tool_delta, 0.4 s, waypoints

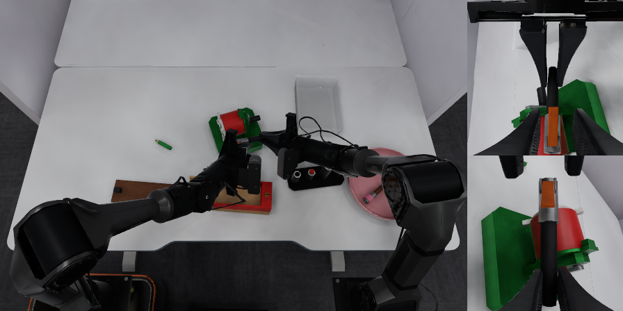R 82 765 392, -80 38 46, -2 -79 62, 11. L 30 722 333, 48 54 69, 0 78 -62, 25. Camera 876, 0 91 41, 100 0 0

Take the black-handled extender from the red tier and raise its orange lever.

R500500500500500500489 L501499499500500501501
